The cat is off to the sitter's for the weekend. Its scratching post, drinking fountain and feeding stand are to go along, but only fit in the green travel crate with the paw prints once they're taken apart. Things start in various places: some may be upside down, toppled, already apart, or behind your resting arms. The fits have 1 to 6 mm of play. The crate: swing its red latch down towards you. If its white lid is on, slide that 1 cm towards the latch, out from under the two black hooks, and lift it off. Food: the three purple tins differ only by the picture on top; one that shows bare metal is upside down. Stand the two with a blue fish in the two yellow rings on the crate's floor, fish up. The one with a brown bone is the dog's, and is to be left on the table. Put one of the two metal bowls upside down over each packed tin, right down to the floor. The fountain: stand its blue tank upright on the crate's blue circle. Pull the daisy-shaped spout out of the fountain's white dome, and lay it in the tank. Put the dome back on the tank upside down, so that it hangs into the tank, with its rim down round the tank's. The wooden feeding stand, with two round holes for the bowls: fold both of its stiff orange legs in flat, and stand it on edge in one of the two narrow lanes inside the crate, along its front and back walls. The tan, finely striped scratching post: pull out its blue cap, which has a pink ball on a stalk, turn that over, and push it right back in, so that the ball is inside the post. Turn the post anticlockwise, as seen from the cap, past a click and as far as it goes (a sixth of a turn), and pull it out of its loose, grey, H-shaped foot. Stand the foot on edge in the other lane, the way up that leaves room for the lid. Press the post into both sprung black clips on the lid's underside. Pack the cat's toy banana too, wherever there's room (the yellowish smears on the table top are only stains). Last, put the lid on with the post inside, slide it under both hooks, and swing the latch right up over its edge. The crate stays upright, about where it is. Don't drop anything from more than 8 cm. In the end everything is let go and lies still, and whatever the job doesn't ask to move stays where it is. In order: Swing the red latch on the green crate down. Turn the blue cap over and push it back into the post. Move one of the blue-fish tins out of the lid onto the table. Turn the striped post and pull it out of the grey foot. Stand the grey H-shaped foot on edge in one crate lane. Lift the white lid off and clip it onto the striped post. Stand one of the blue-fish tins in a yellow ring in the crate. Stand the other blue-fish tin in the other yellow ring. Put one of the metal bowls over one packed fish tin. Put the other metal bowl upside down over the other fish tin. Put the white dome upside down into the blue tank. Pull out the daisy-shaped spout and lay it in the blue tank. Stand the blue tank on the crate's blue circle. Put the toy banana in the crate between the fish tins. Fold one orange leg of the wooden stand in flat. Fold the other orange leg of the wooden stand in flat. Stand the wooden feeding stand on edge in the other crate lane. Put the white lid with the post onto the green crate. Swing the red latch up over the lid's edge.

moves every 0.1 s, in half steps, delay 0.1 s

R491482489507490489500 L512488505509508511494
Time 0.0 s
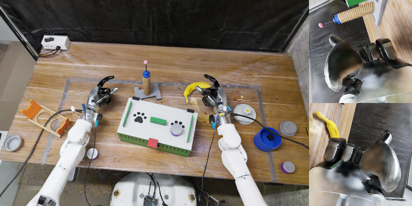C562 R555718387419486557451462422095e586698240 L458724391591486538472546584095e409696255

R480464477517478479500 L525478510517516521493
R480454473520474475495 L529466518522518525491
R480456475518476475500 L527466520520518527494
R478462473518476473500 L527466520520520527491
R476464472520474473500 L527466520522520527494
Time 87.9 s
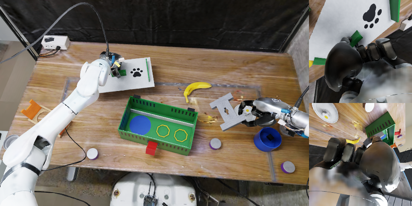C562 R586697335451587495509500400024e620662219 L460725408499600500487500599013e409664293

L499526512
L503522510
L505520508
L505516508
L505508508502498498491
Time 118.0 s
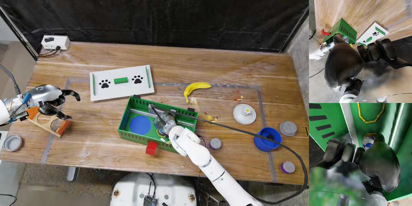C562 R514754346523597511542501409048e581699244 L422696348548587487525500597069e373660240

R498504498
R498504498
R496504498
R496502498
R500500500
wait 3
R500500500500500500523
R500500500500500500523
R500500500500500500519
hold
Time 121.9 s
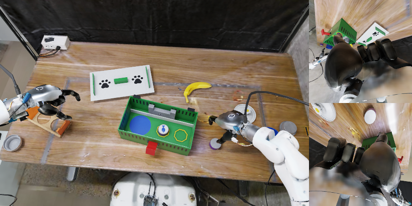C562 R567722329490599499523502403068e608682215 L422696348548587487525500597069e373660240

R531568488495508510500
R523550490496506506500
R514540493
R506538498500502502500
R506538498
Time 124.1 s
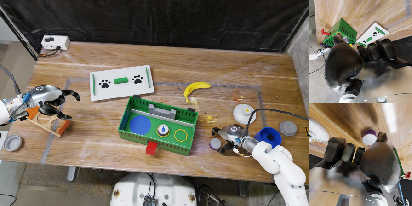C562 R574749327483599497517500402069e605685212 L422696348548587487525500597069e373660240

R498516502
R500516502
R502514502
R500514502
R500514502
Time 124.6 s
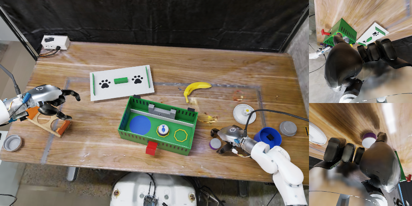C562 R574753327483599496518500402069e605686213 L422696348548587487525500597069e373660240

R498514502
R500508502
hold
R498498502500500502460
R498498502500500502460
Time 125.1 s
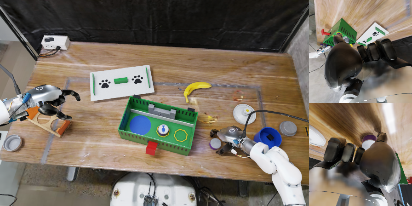C562 R574755327483598496518499402048e604686213 L422696348548587487525500597069e373660240

R498500500502500500460
R498498500502500500460
R500500500500500500460
R502500500
hold
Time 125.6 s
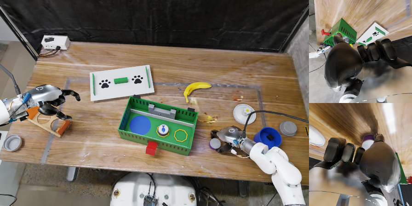C562 R574755327483598497518500402048e604686213 L422696348548587487525500597069e373661239

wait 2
R500476500 L528490498508502495500
R500452500498500502490 L558482494515504491500
R500436504 L574478491517504487500
R504456506 L550486493509502491500
R500462504498500506490 L548486495512502493500
R498462500493502515490 L558480496515504491500
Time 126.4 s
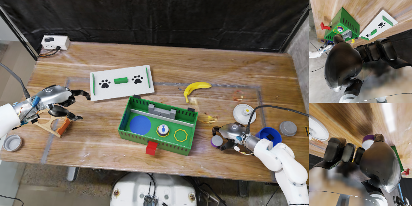C562 R573745327479598495518498402048e606685213 L435692347554584496527487595069e375666236

R500454504491502515490 L574476491517506487500
R504466506495502508490 L550486493511504491500
R503468508495502512490 L552488492509504491500
R498464506489504519490 L562484494513504491500
R499458508487504519490 L576480491517504489500
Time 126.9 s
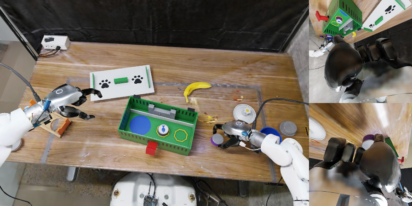C562 R572737327467594488517494402048e607683216 L447688346560580504529474592069e377671234

R501470508493502513490 L552484494511504491500
R499472508493502513490 L552484494509504491500
R496468504489502517490 L562480496515504489500
R496460506489502521490 L576476491517506487500
R498474506493502513490 L554484492511504491500
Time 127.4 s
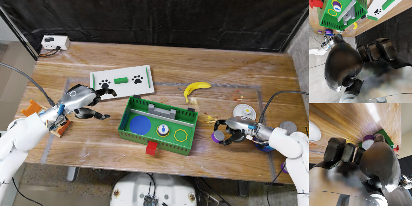C562 R571728327453586481516487402048e609682220 L462684345566574512529461587069e381678233

R498474506491502513490 L554482494511504491500
R494466502489502519490 L562478498515504489500
R496460506489504521490 L576476493517506487500
R498474506493502513490 L554482494511504491500
R496472506491502515490e509488515 L554482492509504491500
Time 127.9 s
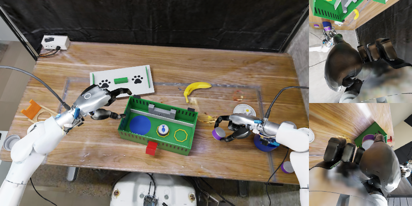C562 R570720328440576475517481403048e609681225 L478680343573566518528447580069e387685234

R494466504489502519490e511484515 L562478496513504491500
R498462504487502519490 L576474491517506487500
R498476504491502513490 L554480494511504491500
R496476504493502513490 L554482492511504491500
R492470503489502519490 L564478496515504489500
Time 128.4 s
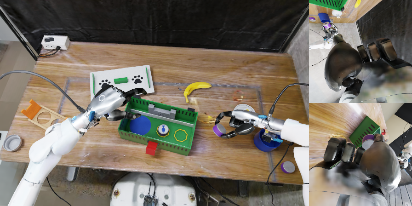C562 R568712329429563469518474405048e611679228 L490675342577559524526436573069e394691237

R490464505487502521490e511482511 L576474491517506487500
R492476507491502515490e515478507 L554480492511506491500
R492480505491502513490 L552496500506504494500
R486474505487502519490 L563510512506502496500
R484468505487502521490 L573514511506502494500
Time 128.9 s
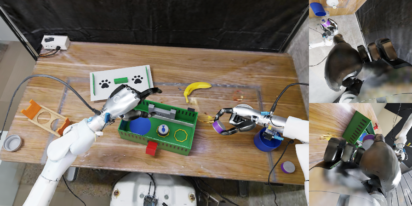C562 R566705329419547465521468408048e612677230 L506674342582551527524428565069e402696241

R477464510484504527490e503496510 L545506507504502496500
R467460512482504531490e501496510 L516500501
R461468513480504531490
R457470515480504533490
R449472518480504535490
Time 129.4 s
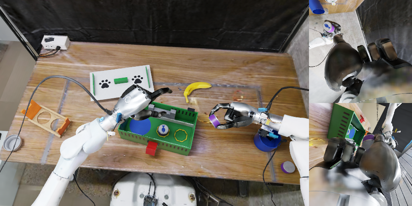C562 R559696332409521464526461412048e611678232 L511675342583549527523427564069e406698243

R443474518480504535490
R439474518480504533490e482520507
R439476518480504533490e480522505
R439480516480502533490
R439478516480504535490
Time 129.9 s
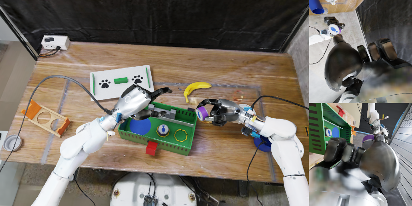C562 R545690337407483468536454419048e604685234 L511674342583549527523426564069e406698243

R437476516480504535490
R439476514480504535490
R443480512482502533490
R451482509486502527490
R459486509488502523490
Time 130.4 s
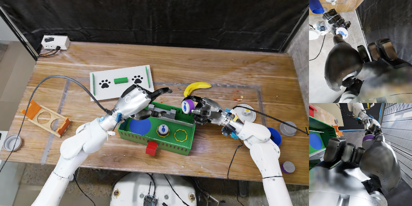C562 R531684342415453477547453425048e596693234 L511674342583549527523426564069e406698243

R474492504493502513490
R480494503495500510490
R482492505495500510490
R480492505495502510490
R480494503495502510490
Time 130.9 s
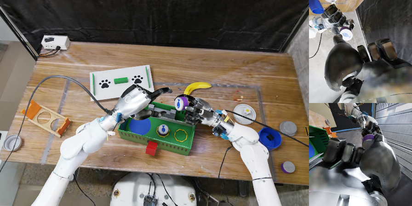C562 R526682343420443481550453427048e591696233 L511674342583549527523426564069e406698243

R482494501495500510490
R482496503495500508490
R484494503495500508490
R486494501496500506490
R492498499
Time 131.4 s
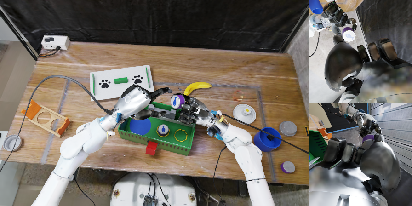C562 R523681344424437484553454429048e588698233 L511674342583549527523426564069e406698243

R496498498
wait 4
L515508507498500500500
L527516510496500502500
L531516510
L522510506
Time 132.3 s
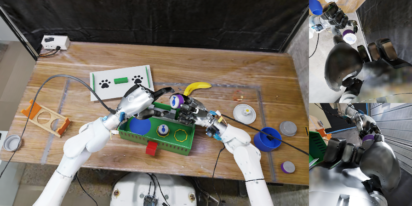C562 R523681344424437484553454429048e588698233 L515677344582551526524428565069e408698245

L516508505
L514506505
L514506505
L514506505
L514506503
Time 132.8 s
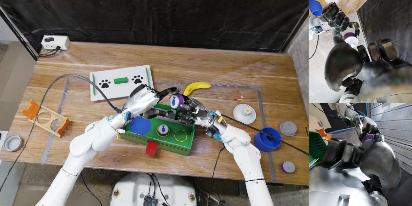C562 R523681344424437484553454429048e588698233 L518679345582551526524428565069e411699247

L514506503
L510504503
L504502502500500500460
L500500502500500500460
L500500500500500500460
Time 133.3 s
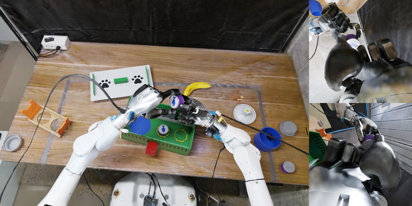C562 R523681344424437484553454429048e588698233 L520680345582551526524428565047e412700247

L500500500500500500460
L500500500500500500460
L500500500500500500460
hold
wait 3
R500500500500500500529
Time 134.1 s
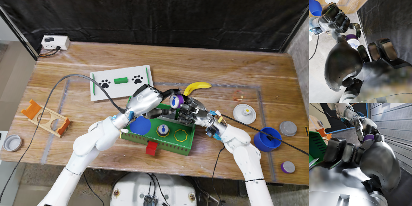C562 R523681344424437484553454429048e588698233 L520680345582551526524428565047e412700247

R500502500500500500529
R500500500500500500522
R500500502500500500505
hold
hold
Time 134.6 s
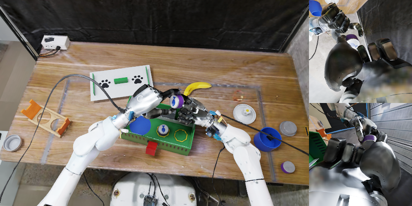C562 R523681344424436484553454429070e588698233 L520680346582551526524428565047e412700247

hold
R522520504
R547538509
R549542513
R553538512499500490500 L506526498495500514490
R559536508501498482500 L512552495490498529490
R549524509501500486500 L512538493492498523490
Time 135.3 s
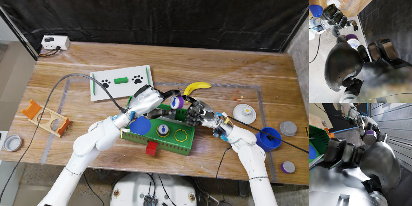C562 R534690345422440483552452430070e591695236 L521686346576560525530433568047e412700248

R553516506502500478500 L513540489492500525490
R562518502504496466500 L513558491490498533490
R578520503503496458500 L517566489489498539490
R580516504503498458500 L519562487487498537490
R579516505503498460500 L521560489489498537490
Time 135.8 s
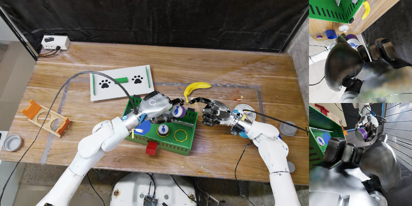C562 R548696345409463480540440430070e602686239 L524701344555581518545452575047e413699251

R578518503503496460500 L523560488489498537490
R578518503503496458500 L525560488488500535490
R576518503503496458500 L525560488488500535490
R574516503503496460500 L523564490487498537490
R574516503503496460500 L525564490487498537490
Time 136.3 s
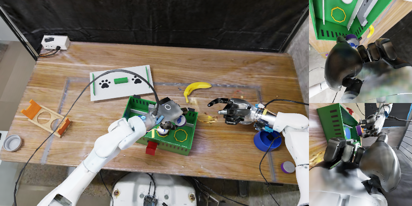C562 R566701345403497476520431430070e611674242 L527719341524597509555479581047e421699258

R574516503503496460500 L525564490488500533490
R574516503503496460500 L523564490488500531490
R546508501502498476500 L516542495493500521490
R540506501503498480505e518462505 L512542497499500510490
R548514499502496474505e518458505 L504558502498500506490
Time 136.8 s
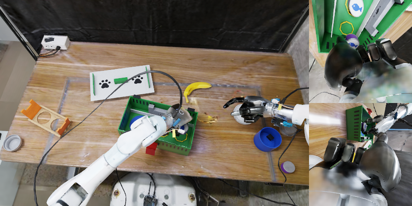C562 R579705345407523472504430429072e616665244 L531732340502600502557497582047e430698265

R552512500500498472500 L502564496496500504490e500500500
R550508503502498474500 L502566496
R550512501502496472500 L498572498
R548510501502498474500 L494572498
R556512502502498470500 L494546494
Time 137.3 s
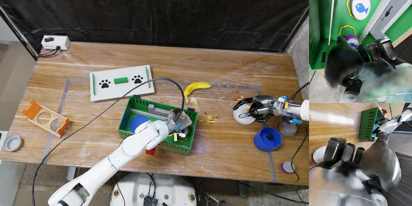C562 R591709345415544471489431428073e619658245 L532748340501600501557498582047e430698264

R566518499504496464500 L496520494
R570516501503494460500 L498504498
R572516501503494460500 L498502500
R570514501503496460500 L496504500
R570516501503496460500 L496504498
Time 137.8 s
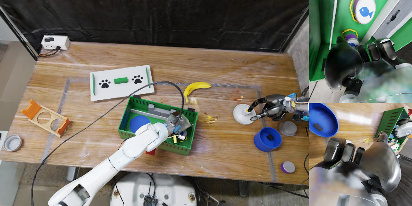C562 R608715345436570469469440426074e620653245 L532750340501600501557499582047e430699264

R570518499501494460500 L498502500
R568518499501494462500
R568518499503496462500
R568518499503496462500
R570522495501494460505e499508490
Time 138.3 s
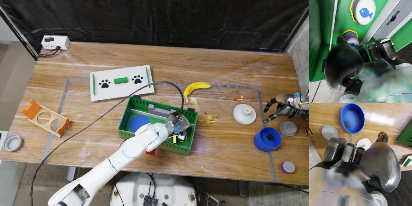C562 R626720345465588469454455424074e622650243 L532750340501600501557499582047e430699264

R568524495501494460505e499514490
R560524498502496464500
R562526496502494464500
R566524495501494462500
R568524493501496460500
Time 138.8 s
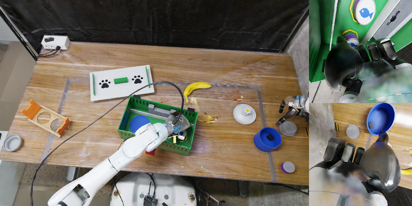C562 R644726345499595470445474421078e622651241 L532750340501600501557499582047e430699264

R566526493501496460500e495524490
R564528494499494462500e493530490
R556530494500494466500
R550528495500496470500
R540522495500498478500
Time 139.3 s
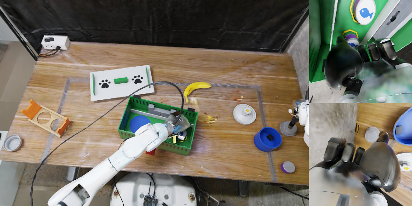C562 R661731344532590471442495418078e621655240 L532750340501600501557499582047e430699264

R520526497501498488500
R512530497500498494500e490530499
R506530496498500496500e488532499
R504528496500502498500
R504520500
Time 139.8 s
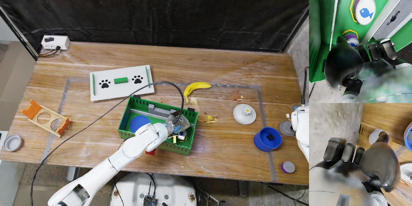C562 R664737344539588472443499418078e619660240 L532750340501600501557499582047e430699264

R506514500500500498500
R504514500500498496500
R504514502
R504514500
R504510498
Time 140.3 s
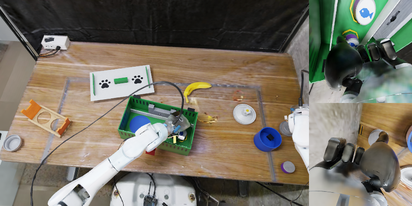C562 R665740344540587472443500418078e618662240 L532750340501600501557499582047e430699264

Re496512498
Re496510498
hold
hold
hold
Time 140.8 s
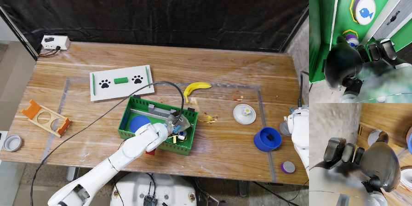C562 R665741344541587472444500417078e618664240 L532750340501600501557499582047e430699264

hold
L500506498
L502510498
L502514498
L502516498
L502516498
L502516496
L502510496
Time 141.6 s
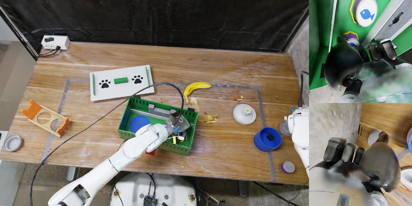C562 R665741344541587472444500417078e618664240 L532754340500600501557499582047e430699263

L502506496
L502504496
L500500500
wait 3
L500500500500500500523
L500500500500500500523
L500502500500500500520
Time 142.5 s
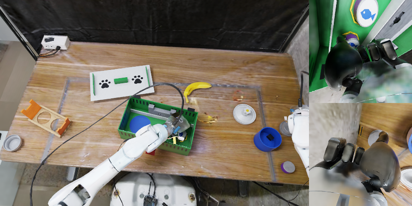C562 R665741344541587472444500417078e618664240 L532754340500600501557499582059e430699263

L500500500500500500505
hold
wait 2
R500518500 L502476500
R500532500 L502456500
R496538500 L502448504
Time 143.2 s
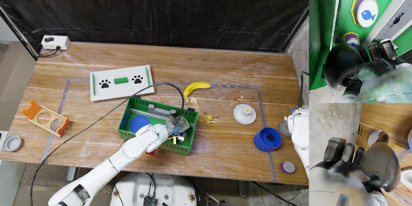C562 R666744344541587472443500418078e617665240 L532751339500600500557500582063e430699264

R496524502 L500466506
R498516502 L500474504
R500514504500500498500 L498476502
R498518502 L498472504
R496516502 L498476504
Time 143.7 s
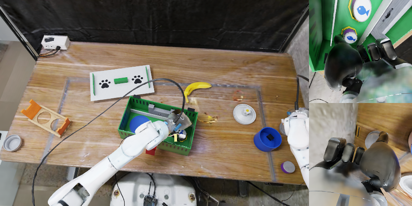C562 R665749344541587472443500418078e615667242 L532744339500600501557499582063e430698265

R498512502 L498480504
R500512502 L498482504
R498512502 L500482504
R498512502 L500482504
R498508502 L500486502
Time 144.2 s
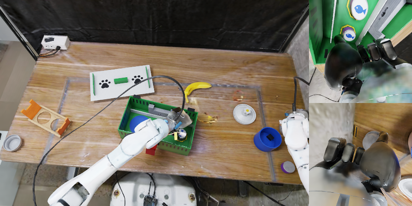C562 R665752344541587472443500418078e615669242 L532740340500600501557499582063e430698266

L500492502
hold
hold
hold
R500500502500500500460
R500500500500500500460
